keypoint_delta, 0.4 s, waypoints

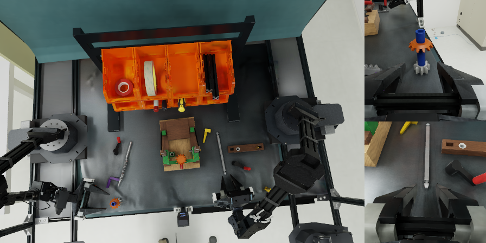R 176 1011 -4, -14 50 85, 99 1 15, 26. L -302 994 -88, 98 13 -15, -15 0 -99, 48. Camera 1043, 0 98 22, 100 0 0

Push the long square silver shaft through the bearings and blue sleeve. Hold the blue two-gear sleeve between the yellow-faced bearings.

R489508532507502500498502498 L534510495501501505499501497
